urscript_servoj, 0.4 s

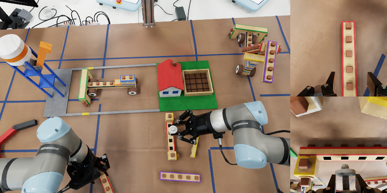R joints 80 -81 141 -138 -41 73, 376 -96 72, 0 77 -63, -100 -2 -1, 31. L joints -89 -77 -143 -72 80 155, 204 194 63, -37 -20 -91, -47 88 -1, 52. Camera 192 -19 828, 41 5 -91, 0 -100 -5
servoj([1.3930, -1.4199, 2.4636, -2.4115, -0.7182, 1.2746]) # right
rq_move(163) # right
servoj([-1.5460, -1.3465, -2.4984, -1.2500, 1.3899, 2.7127]) # left
rq_move(104) # left

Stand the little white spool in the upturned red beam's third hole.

servoj([1.4010, -1.4066, 2.4689, -2.4330, -0.6945, 1.2975]) # right
rq_move(254) # right
